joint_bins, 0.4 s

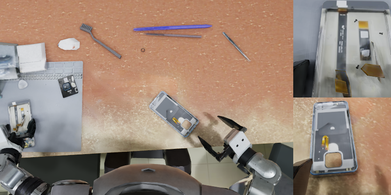R joints 34 -21 -31 -33 12 17 69, 142 -189 90, 59 61 -53, 71 -70 -1, 81. L joints 12 26 58 15 -4 20 -51, 142 430 13, 77 18 -61, 23 -97 1, 81. Camera 139 -4 703, 15 1 -99, 2 -100 -1

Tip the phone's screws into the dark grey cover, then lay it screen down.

128 128 128 128 128 128 128 255 128 127 128 128 128 127 128 187
